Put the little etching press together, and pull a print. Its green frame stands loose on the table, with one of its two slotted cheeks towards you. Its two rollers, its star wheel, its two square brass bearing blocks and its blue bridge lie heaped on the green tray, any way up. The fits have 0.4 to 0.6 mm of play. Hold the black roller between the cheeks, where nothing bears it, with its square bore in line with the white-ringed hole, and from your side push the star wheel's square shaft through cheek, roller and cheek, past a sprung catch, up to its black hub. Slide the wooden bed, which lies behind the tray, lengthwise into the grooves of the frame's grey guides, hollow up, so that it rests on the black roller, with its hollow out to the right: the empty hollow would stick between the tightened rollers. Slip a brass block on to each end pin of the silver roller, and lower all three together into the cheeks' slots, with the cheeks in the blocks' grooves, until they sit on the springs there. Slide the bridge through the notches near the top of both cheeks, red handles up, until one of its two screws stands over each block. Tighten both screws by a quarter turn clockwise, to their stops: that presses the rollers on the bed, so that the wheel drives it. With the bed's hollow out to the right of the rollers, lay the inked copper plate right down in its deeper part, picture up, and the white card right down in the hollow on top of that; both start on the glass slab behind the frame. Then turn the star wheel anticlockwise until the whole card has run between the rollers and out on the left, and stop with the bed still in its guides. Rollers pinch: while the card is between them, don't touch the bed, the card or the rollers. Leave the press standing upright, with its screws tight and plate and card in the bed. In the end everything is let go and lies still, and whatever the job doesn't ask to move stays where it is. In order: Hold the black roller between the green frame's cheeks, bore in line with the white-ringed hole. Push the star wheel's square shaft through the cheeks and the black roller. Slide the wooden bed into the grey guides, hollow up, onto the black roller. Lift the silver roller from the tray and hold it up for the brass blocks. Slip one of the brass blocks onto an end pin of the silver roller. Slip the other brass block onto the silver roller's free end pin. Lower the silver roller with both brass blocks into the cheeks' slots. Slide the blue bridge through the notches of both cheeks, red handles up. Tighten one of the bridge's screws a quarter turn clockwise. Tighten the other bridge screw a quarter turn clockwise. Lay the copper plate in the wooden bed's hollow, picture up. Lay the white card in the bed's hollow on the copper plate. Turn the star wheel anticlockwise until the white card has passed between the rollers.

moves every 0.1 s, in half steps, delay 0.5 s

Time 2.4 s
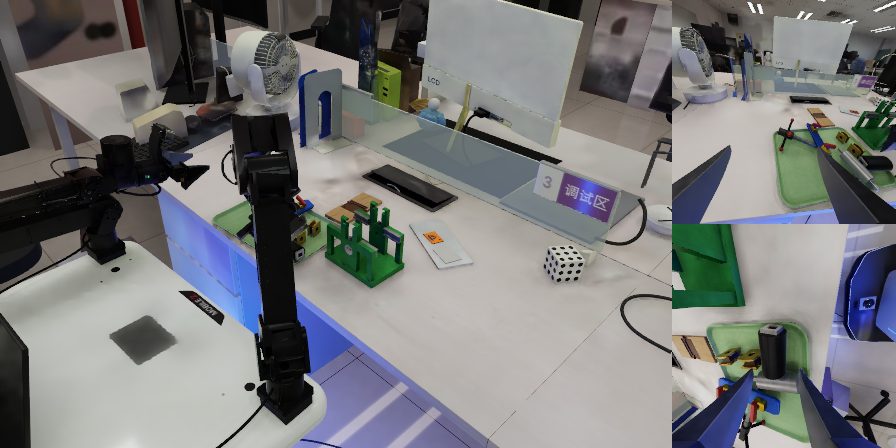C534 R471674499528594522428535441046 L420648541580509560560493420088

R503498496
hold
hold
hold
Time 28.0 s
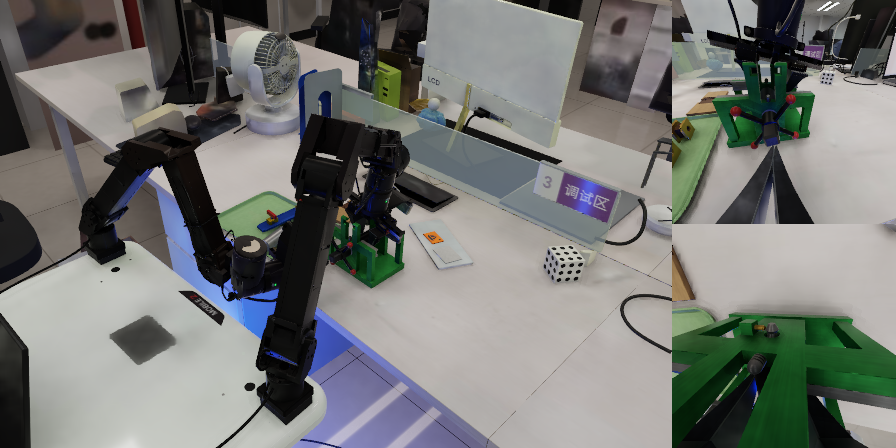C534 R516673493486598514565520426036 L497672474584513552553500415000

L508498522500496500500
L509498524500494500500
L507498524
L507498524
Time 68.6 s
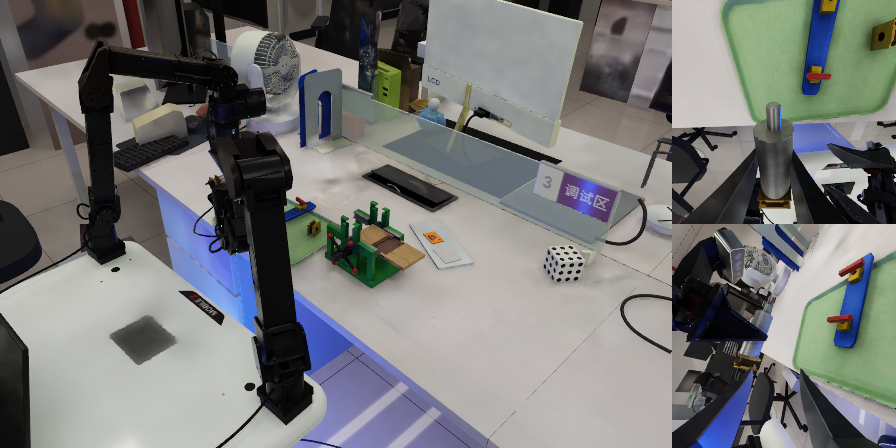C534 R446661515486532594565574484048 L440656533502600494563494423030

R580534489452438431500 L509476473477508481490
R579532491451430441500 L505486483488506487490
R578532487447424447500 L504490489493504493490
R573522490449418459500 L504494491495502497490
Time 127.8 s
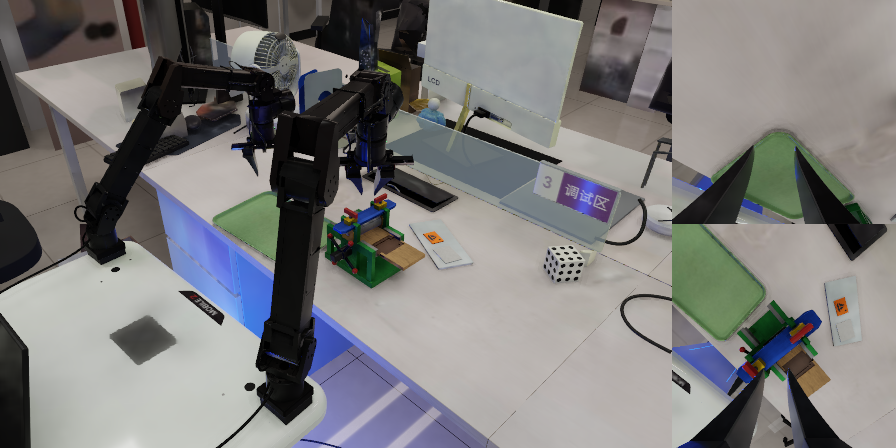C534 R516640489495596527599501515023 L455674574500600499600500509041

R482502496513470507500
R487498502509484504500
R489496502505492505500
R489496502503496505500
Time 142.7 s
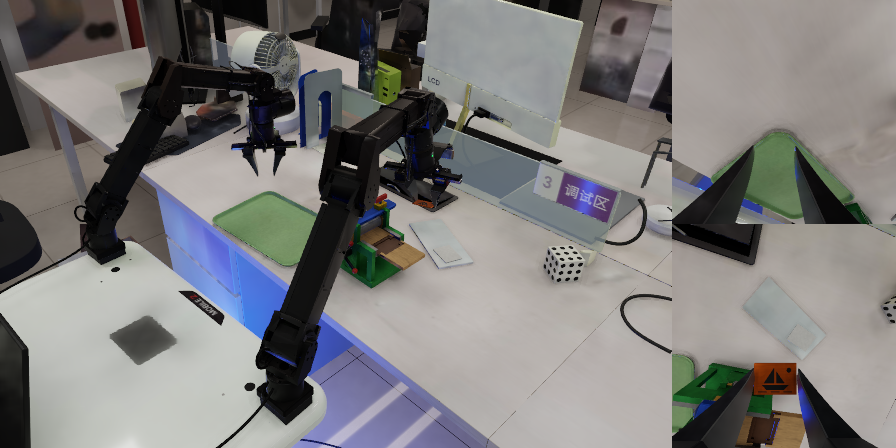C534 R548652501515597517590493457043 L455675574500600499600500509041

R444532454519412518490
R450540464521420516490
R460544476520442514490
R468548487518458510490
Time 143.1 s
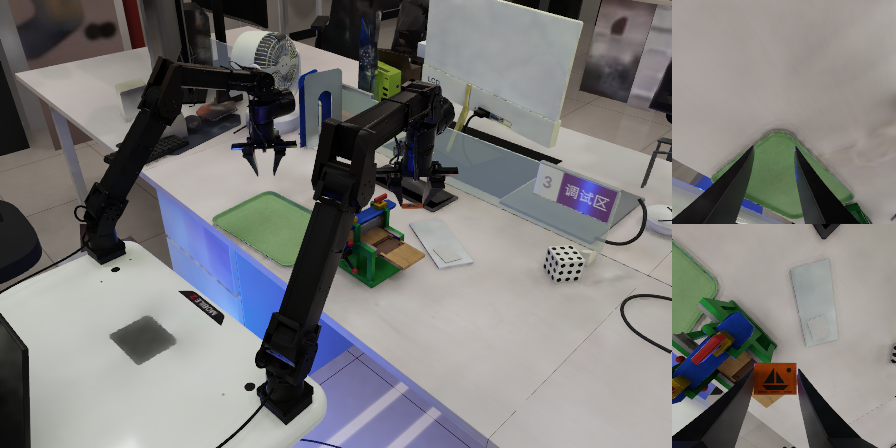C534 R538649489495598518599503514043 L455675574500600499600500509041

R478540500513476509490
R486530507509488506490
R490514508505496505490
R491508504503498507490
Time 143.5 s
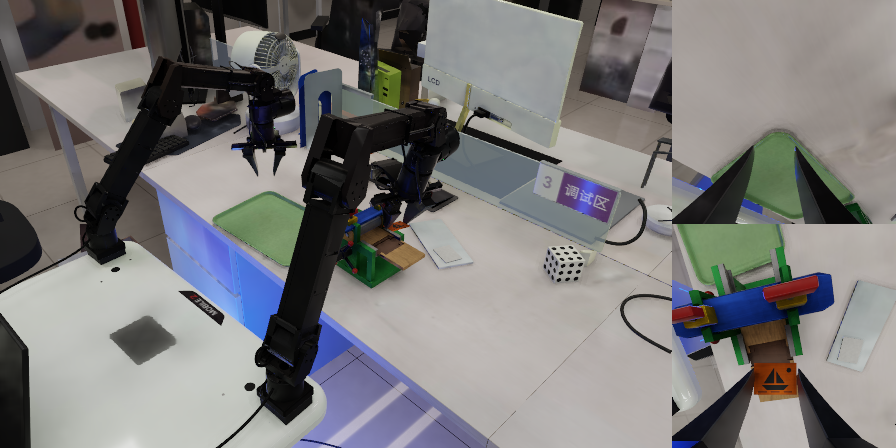C534 R530657480477595520581508557043 L455675574500600499600500509041

R489502502502498509490
R489502502500498508490
R489502502500498508490
R489502502500500508490
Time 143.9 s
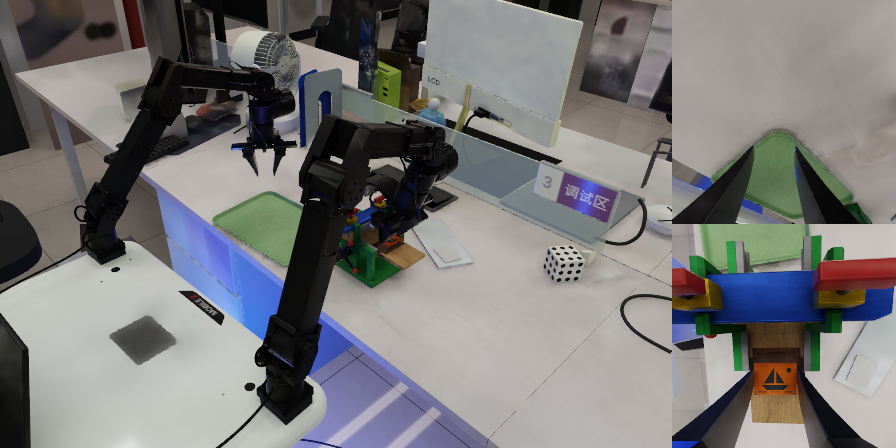C534 R528662480475594522576505565043 L455675574500600499600500509041

R490504500501500506490
R494502499
hold
hold
hold
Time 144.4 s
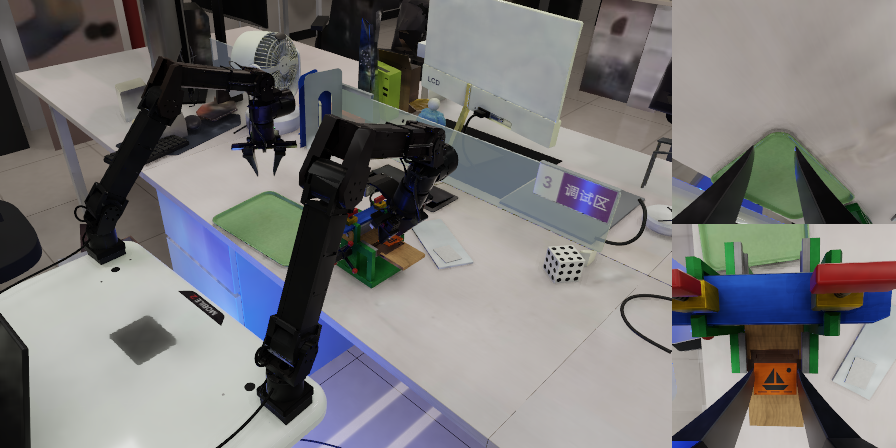C534 R528662480473594523575506566043 L455675574500600499600500509041

R498504500
R498508498500498502490
R500512500
R502516500
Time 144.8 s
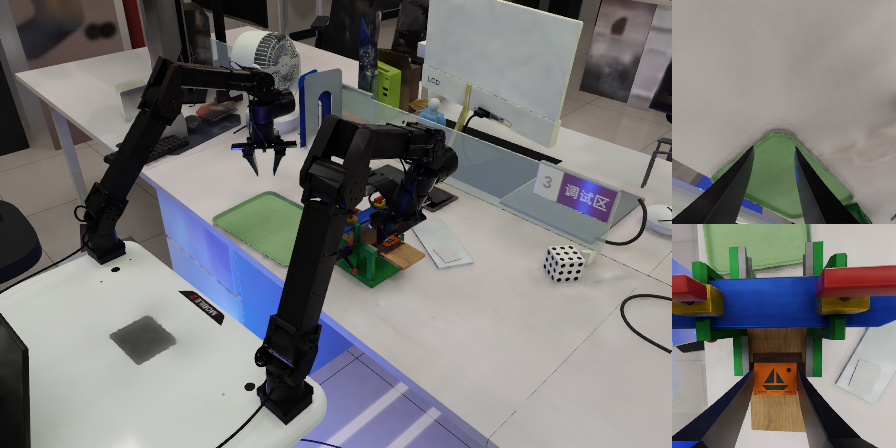C534 R527662480472593523575506566043 L455675574500600499600500509041

R502516500
R502514502
R502508502
R502504502
R502504500
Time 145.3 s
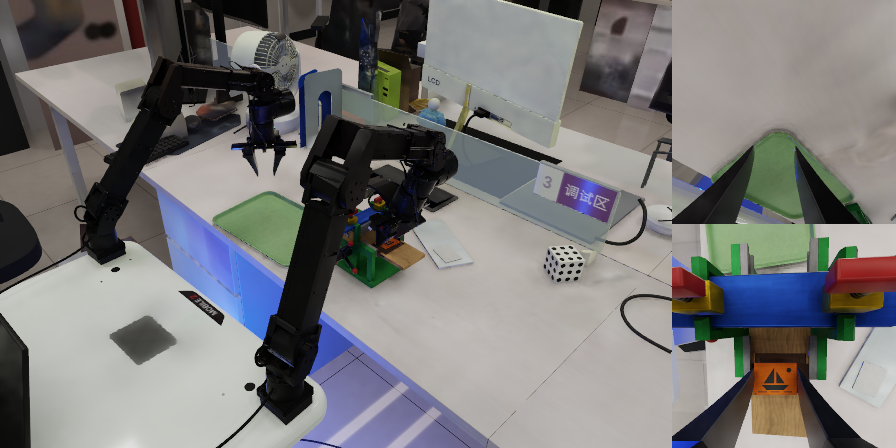C534 R527664480471593522575508566043 L455675574500600499600500509041

R502504500
R502504500
R502504500
R502504500
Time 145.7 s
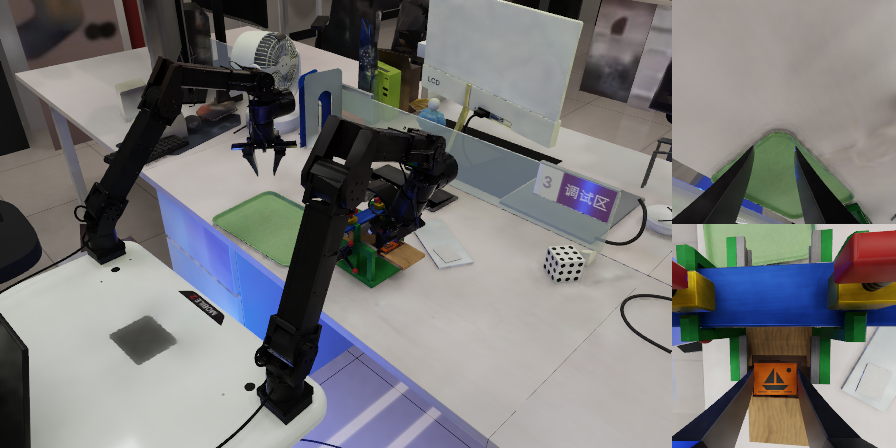C534 R527665480470593523575508566043 L455675574500600499600500509041

R502502500
R504502501
R502502500
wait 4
R500502500500498500490
R497500504
R495500507502498502490
R492498509
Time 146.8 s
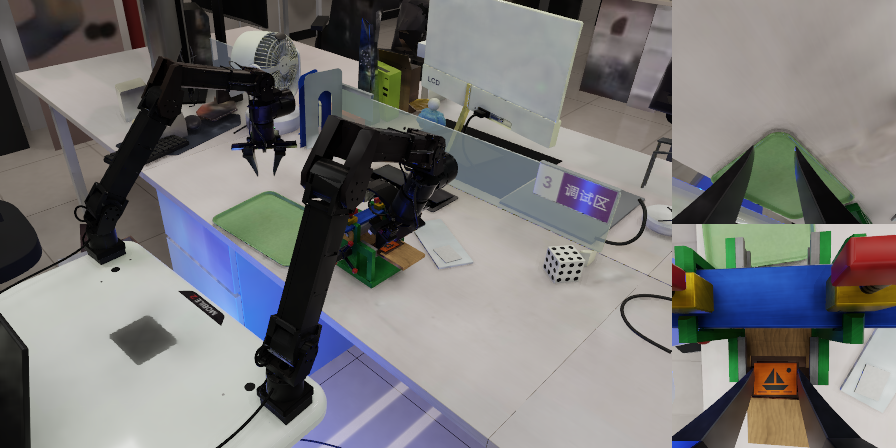C534 R527666480471593523574507566043 L455675574500600499600500509041

R493498507
R491500504
R493498505
R493498505
R491498504
R491498504
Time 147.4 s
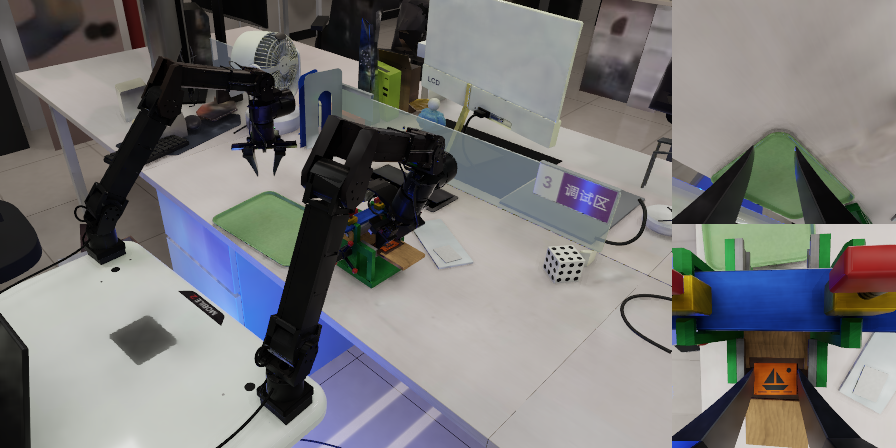C534 R527666481471593523574507567043 L455675574500600499600500509041

R493498505
R493500505
R493498505
R493498505
R493498503
R493498503
R493498503
R495498503
R495500503
R495498503
R495498503
R495500503
R495498503
R497498504
R501498506504500501490
R505498507504500499490
R511498508505500497490
R512498511507500495490
R514498511507502495490
R516498511507502495490
R514498511507500495490
R514498511507500495490
R514498511505502495490
R514498511505502495490
R513498509505500495490
R513498509505500495490
R513498509505500495490
R513498509505502495490
R513498509505502495490
R513498509505500495490
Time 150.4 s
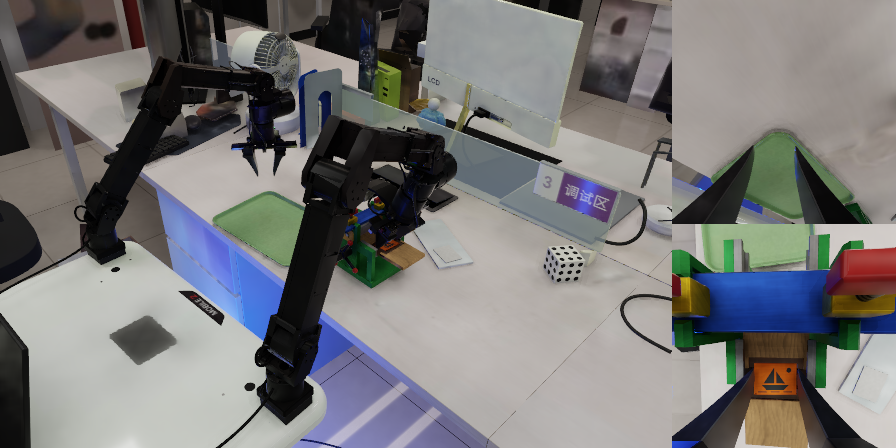C534 R527666481471593523574507567043 L455675574500600499600500509041

R513498509505500495490
R513498509505500495490
R513500509507500495490
R511500508509500496490
R511500508513500496490
R509502506513500496490
R507502505515500499490
R507502505513500498490
R505502505511500498490
R505502505511500498490
R505500505509500498490
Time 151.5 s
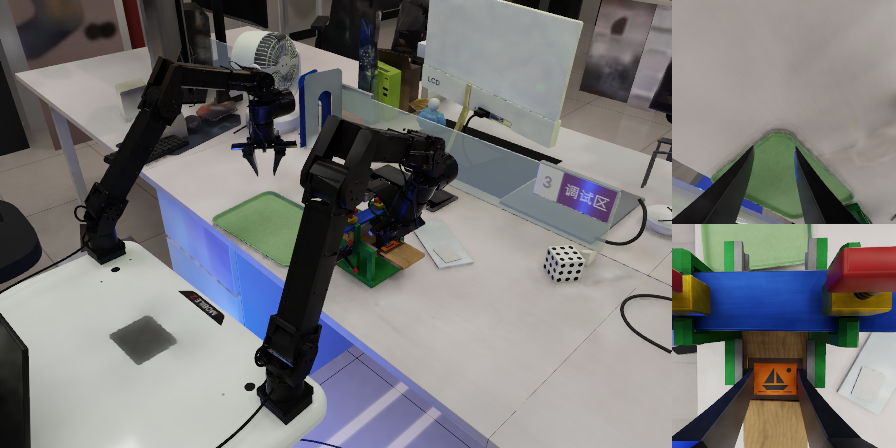C534 R527666481470592527574504567043 L455675574500600499600500509041

R505500505
R505502505
R505500505
R505500505
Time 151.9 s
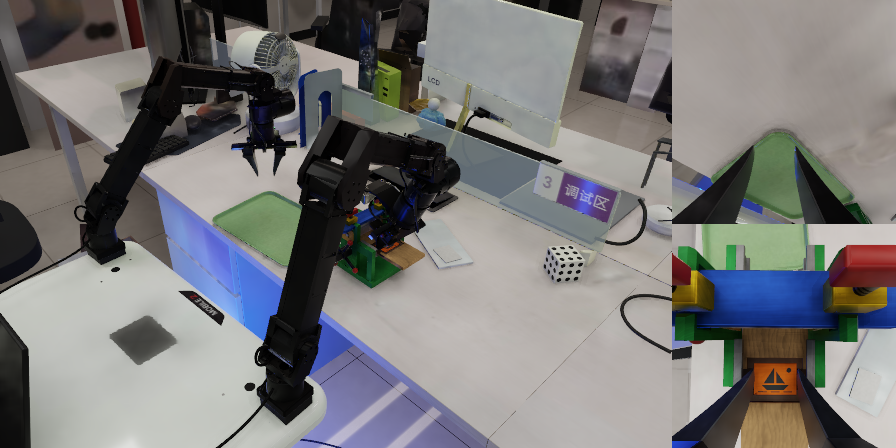C534 R527666481470590533574500567043 L455675574500600499600500509041

R505500505
R505502505
R505500505
R505500505
R505500505
R505500505
R505500505
R505502505
R505502505502500498514
R505500505502500498507
R505500505502500498505
R510502500
R511502496
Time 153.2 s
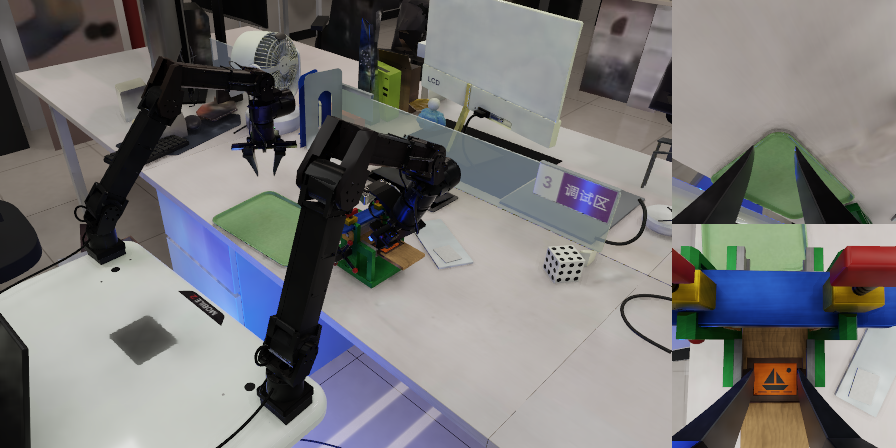C534 R527666481470589533574500567043 L455675574500600499600500509041

R511502496
R511500498
R511500498
R514484493
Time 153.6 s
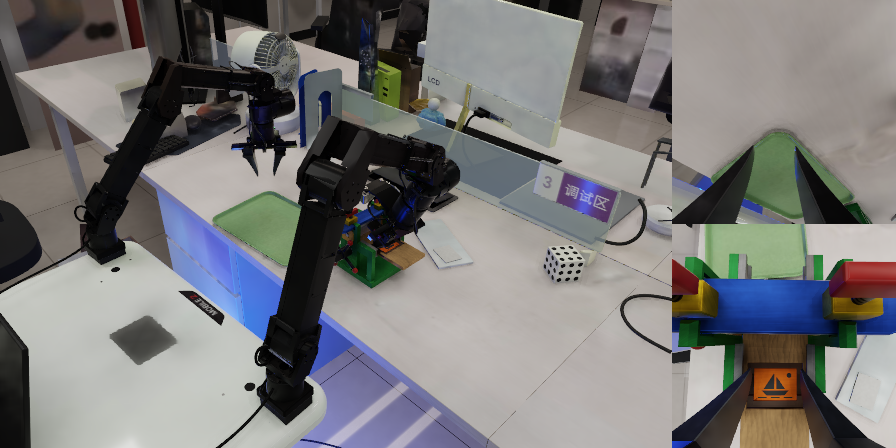C534 R526666482469588535574500567049 L455675574500600499600500509041

R516468489
R527456489490514498500
R531452488483530503500
R536468495470560508524
R536486501460584515524
R541498510458600514513
R543502511461608513500
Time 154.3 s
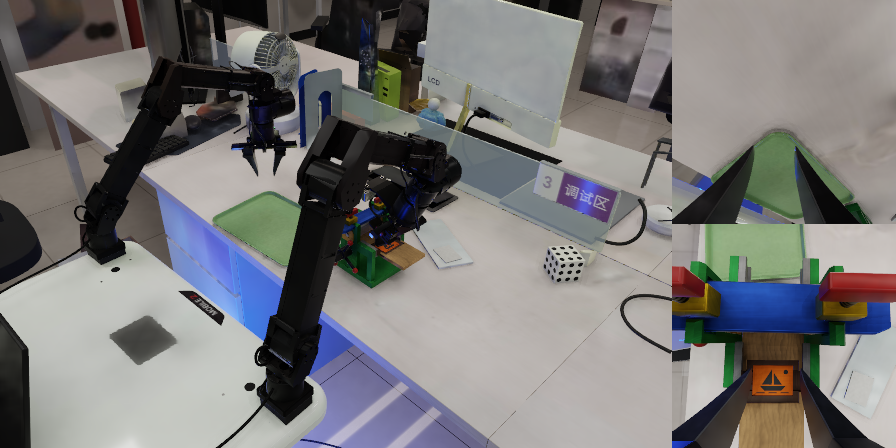C534 R529662483472589535574497567049 L455675574500600499600500509041

R545508511465614509500
R547512509468616506500
R547520509475616501500
R547524509480614498500
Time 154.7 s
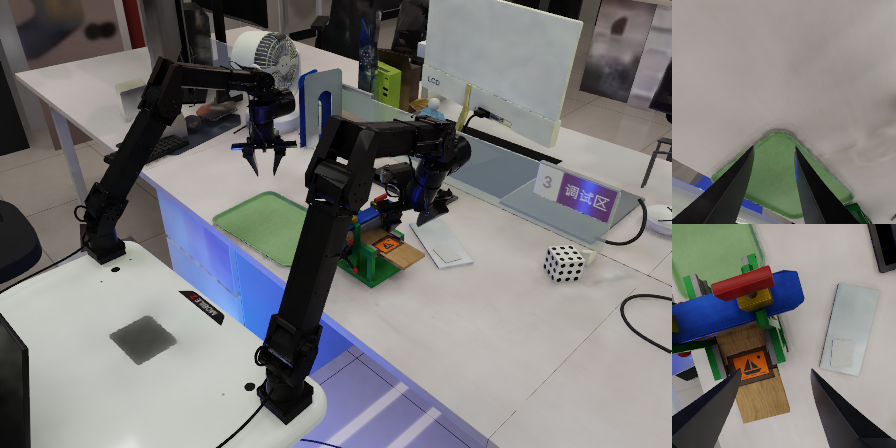C534 R538659486483594529595508529072 L455675574500600499600500509041

R547526511487610495500
R547526511491604492500
R538526505496586491500
R532526502498568491500
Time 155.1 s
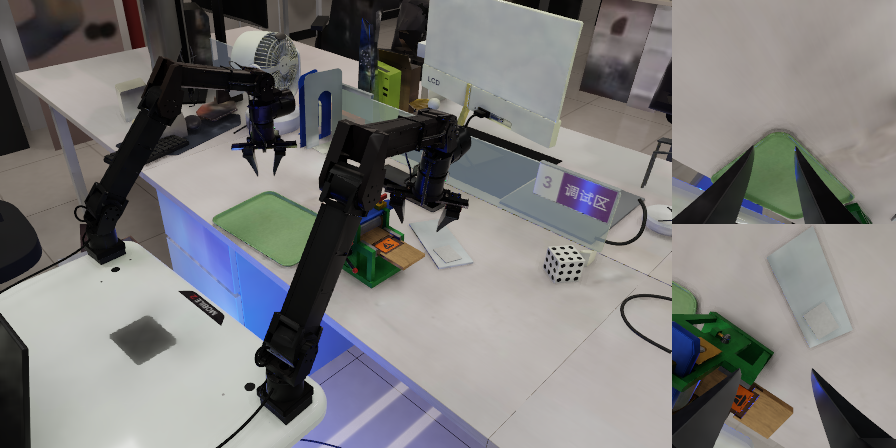C534 R547663492498598519592509461072 L455675574500600499600500509041

R521522498499542496500
R514522493496520497500
R506508489496508499500
R503500486496506499500
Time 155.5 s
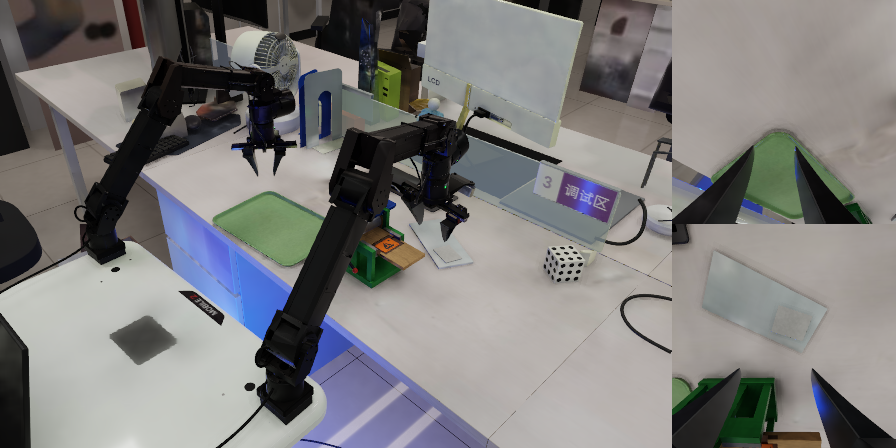C534 R555670497511599511553503415072 L455675574500600499600500509041

R501494484496504499500
R501492484496504499500
R503488486
R503486486
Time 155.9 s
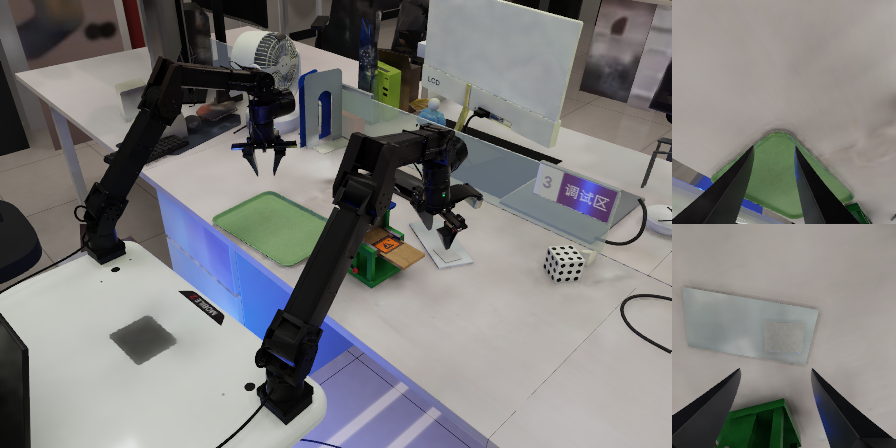C534 R558675498515598509539503408072 L455675574500600499600500509041

R502486488
R502490492
R501494496
hold
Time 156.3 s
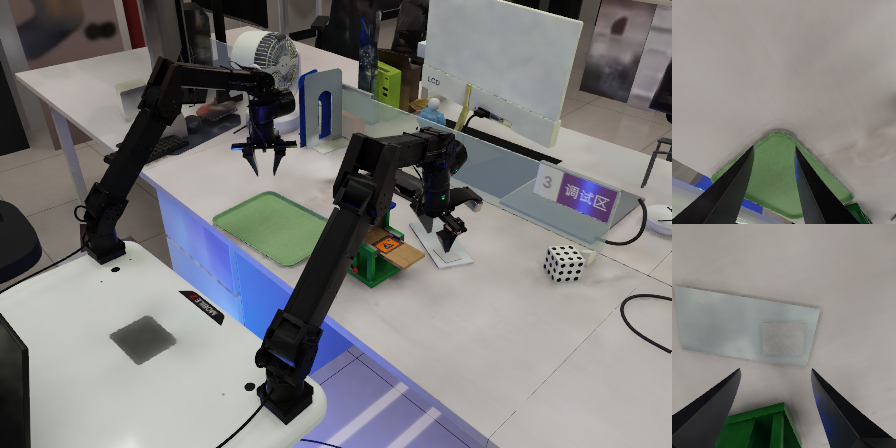C534 R558676498514599509538503408072 L455675574500600499600500509041

hold
hold
hold
R505514503
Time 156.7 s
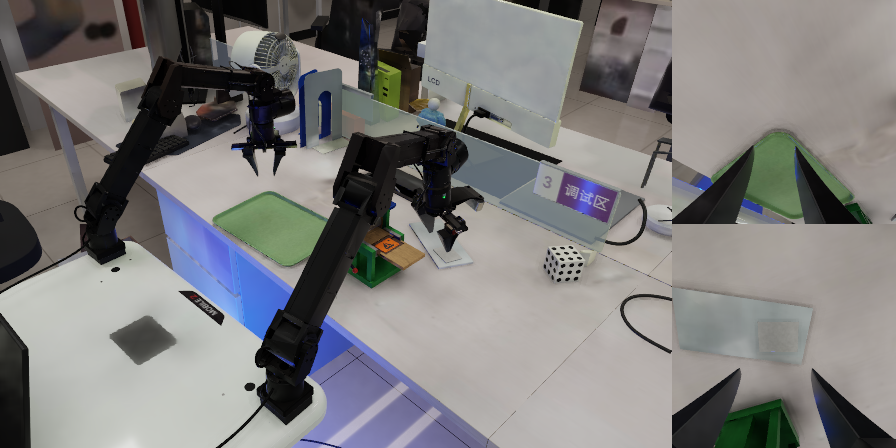C534 R558674496515599508537501407072 L455675574500600499600500509041

R509528504
R513546507
R511562506
R507556504
R505542503
R503532505
R502532502
R500528502
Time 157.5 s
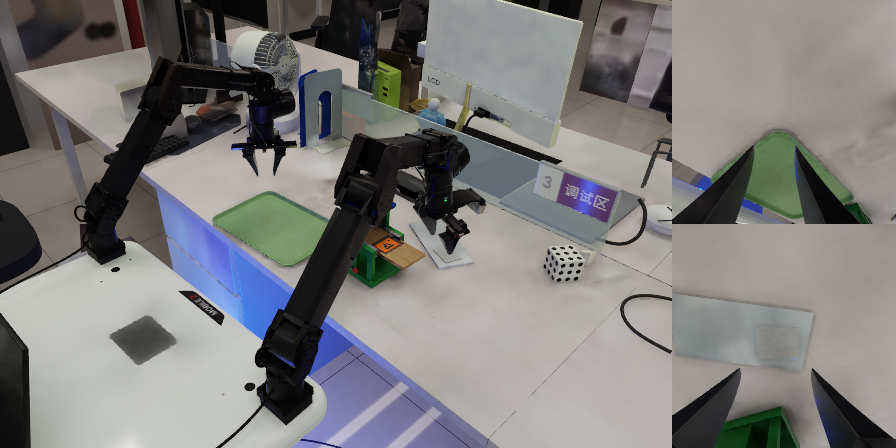C534 R560680497515599508536502407072 L455675574500600499600500509041

R498522500
R498516500
R498514500
R500510500
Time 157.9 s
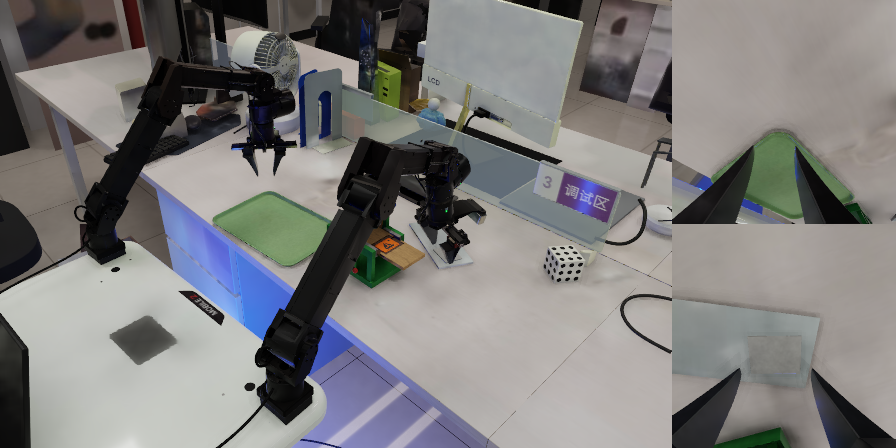C534 R561684497516598508536502407072 L455675574500600499600500509041

R500510502
R500510502
R500510500
R498510500498500502460
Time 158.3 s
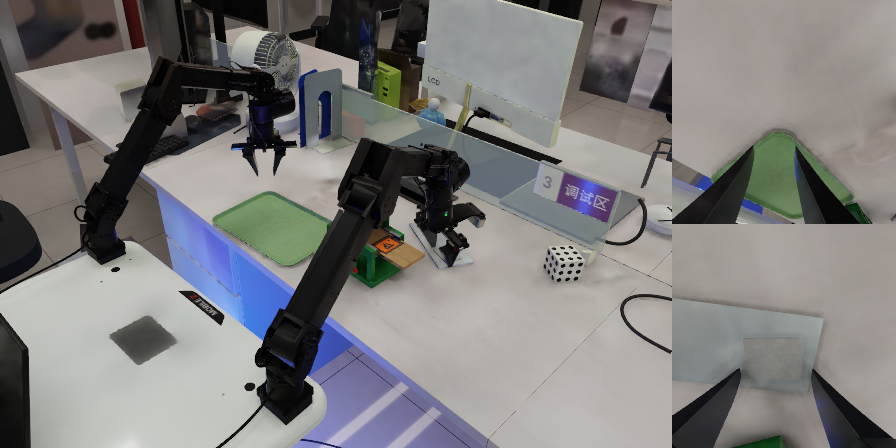C534 R561686497515598508536502407072 L455675574500600499600500509041

R498508500500500502460
R496508501500500502460
R496506499500500502460
R496506499500500502460
R496506501500500502460
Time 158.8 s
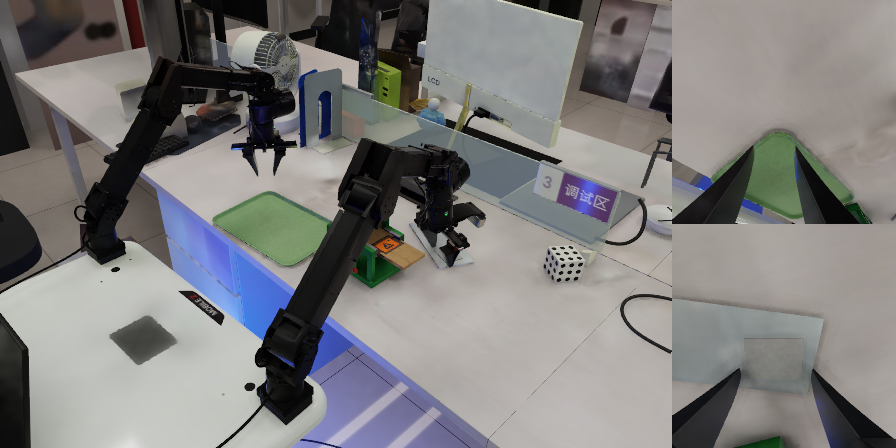C534 R561686497517598507536501407059 L455675574500600499600500509041

R496500499
R496492499
R496470499
R494450499
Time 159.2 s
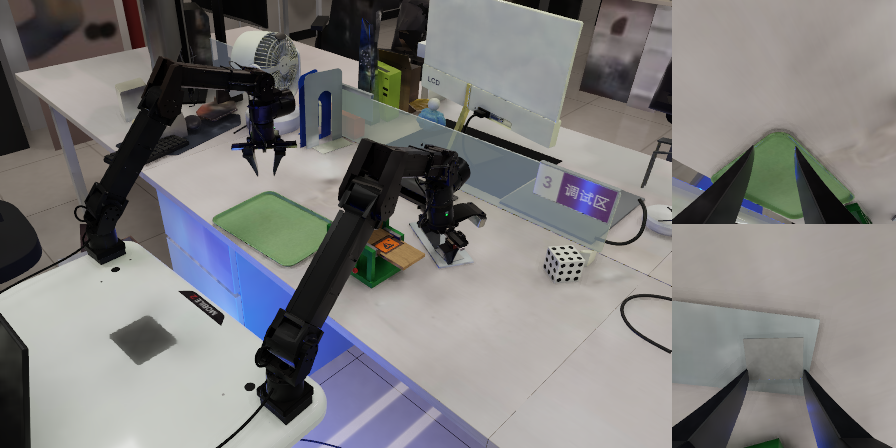C534 R562686497517598507536501407055 L455675574500600499600500509041

R496444497
R500448498
R500462498
R502472500
R502478498
R502478500
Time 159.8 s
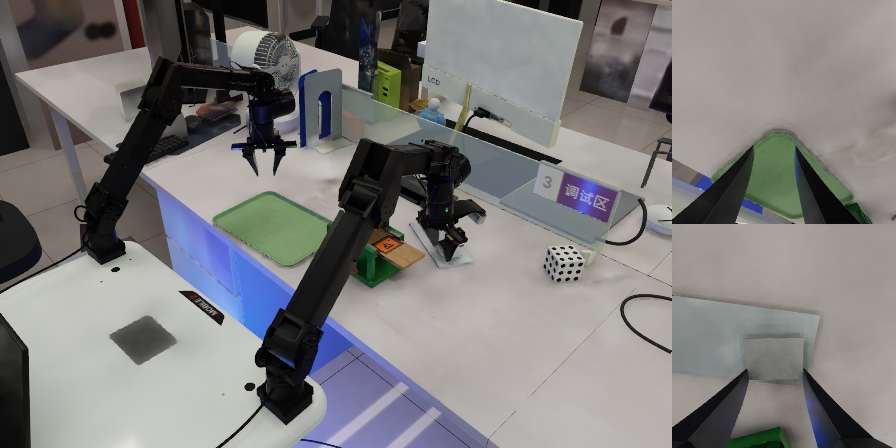C534 R560682497514599507537501407055 L455675574500600499600500509041

R502478500
R504478501
R504482501
R502488500
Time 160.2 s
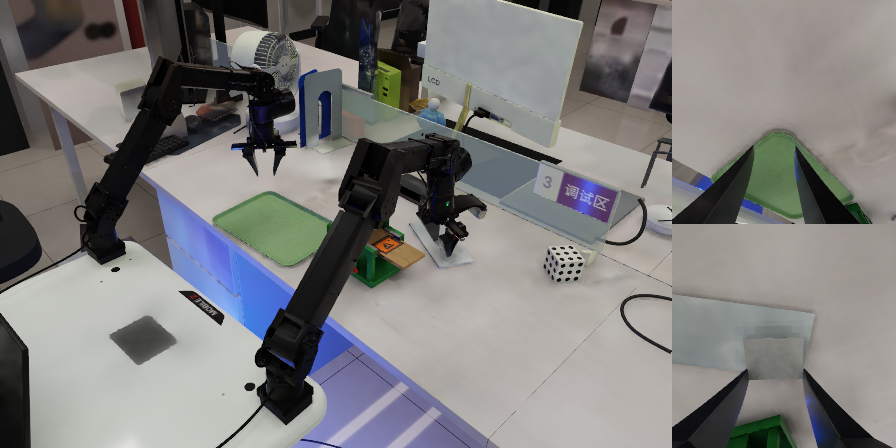C534 R560680497514599506537501407055 L455675574500600499600500509041

R500494498
hold
hold
hold
